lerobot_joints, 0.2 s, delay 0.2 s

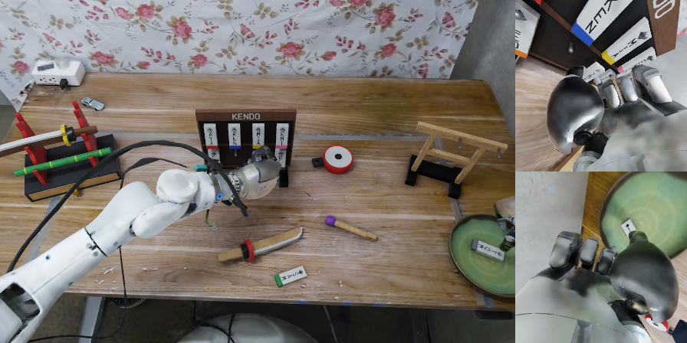R joints -94 -58 31 -113 -52 -5 46, 403 -570 93, -3 -8 -100, -93 37 0, 39, tips 29 -135 247, 29 -183 246, 29 -143 144, 51 -138 138, 63 -148 117. L joints 27 37 52 -105 141 -29 9, 598 -32 110, 94 0 -35, 0 -100 -1, 23, tips -41 153 228, -41 187 228, -14 157 133, 6 160 130, 24 168 117. Camera 32 -28 877, 57 0 -82, -1 -100 0
{"right_j1.pos": -94.3, "right_j2.pos": -58.3, "right_j3.pos": 30.9, "right_j4.pos": -113.5, "right_j5.pos": -51.8, "right_j6.pos": -4.6, "right_j7.pos": 46.4, "right_grip.pos": 41, "right_thumb_x.pos": 28.9, "right_thumb_y.pos": -134.5, "right_thumb_z.pos": 247.1, "right_index_x.pos": 28.8, "right_index_y.pos": -183.3, "right_index_z.pos": 246.1, "right_middle_x.pos": 28.6, "right_middle_y.pos": -142.8, "right_middle_z.pos": 144.4, "right_ring_x.pos": 50.8, "right_ring_y.pos": -138.5, "right_ring_z.pos": 137.7, "right_little_x.pos": 63.3, "right_little_y.pos": -148.2, "right_little_z.pos": 117.0, "left_j1.pos": 26.9, "left_j2.pos": 36.6, "left_j3.pos": 52.0, "left_j4.pos": -104.7, "left_j5.pos": 141.4, "left_j6.pos": -29.2, "left_j7.pos": 9.2, "left_grip.pos": 24, "left_thumb_x.pos": -41.4, "left_thumb_y.pos": 153.2, "left_thumb_z.pos": 228.0, "left_index_x.pos": -41.5, "left_index_y.pos": 187.4, "left_index_z.pos": 228.5, "left_middle_x.pos": -14.1, "left_middle_y.pos": 157.5, "left_middle_z.pos": 133.1, "left_ring_x.pos": 5.5, "left_ring_y.pos": 159.9, "left_ring_z.pos": 130.3, "left_little_x.pos": 23.5, "left_little_y.pos": 168.2, "left_little_z.pos": 116.8}

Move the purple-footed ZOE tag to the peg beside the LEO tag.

{"right_j1.pos": -94.3, "right_j2.pos": -58.3, "right_j3.pos": 30.9, "right_j4.pos": -113.5, "right_j5.pos": -51.8, "right_j6.pos": -4.6, "right_j7.pos": 46.4, "right_grip.pos": 43, "right_thumb_x.pos": 28.9, "right_thumb_y.pos": -134.6, "right_thumb_z.pos": 247.0, "right_index_x.pos": 28.9, "right_index_y.pos": -182.9, "right_index_z.pos": 245.9, "right_middle_x.pos": 28.6, "right_middle_y.pos": -142.8, "right_middle_z.pos": 144.4, "right_ring_x.pos": 50.8, "right_ring_y.pos": -138.5, "right_ring_z.pos": 137.7, "right_little_x.pos": 63.3, "right_little_y.pos": -148.3, "right_little_z.pos": 117.0, "left_j1.pos": 28.7, "left_j2.pos": 38.3, "left_j3.pos": 51.4, "left_j4.pos": -108.2, "left_j5.pos": 140.6, "left_j6.pos": -29.9, "left_j7.pos": 8.0, "left_grip.pos": 7, "left_thumb_x.pos": -41.5, "left_thumb_y.pos": 153.1, "left_thumb_z.pos": 228.0, "left_index_x.pos": -41.5, "left_index_y.pos": 187.3, "left_index_z.pos": 228.5, "left_middle_x.pos": -14.1, "left_middle_y.pos": 157.5, "left_middle_z.pos": 133.1, "left_ring_x.pos": 5.5, "left_ring_y.pos": 159.9, "left_ring_z.pos": 130.3, "left_little_x.pos": 23.5, "left_little_y.pos": 168.2, "left_little_z.pos": 116.8}
